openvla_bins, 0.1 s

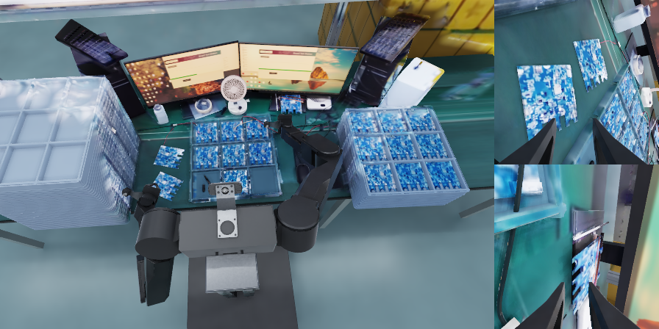R 188 -251 1461, -2 -55 84, 0 -84 -55, 22. L -413 105 1218, -7 -42 90, 40 -84 -37, 35. Camera 1250, -1 -46 -89

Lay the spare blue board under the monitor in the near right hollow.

128 124 136 128 129 129 58 128 128 128 128 128 128 88
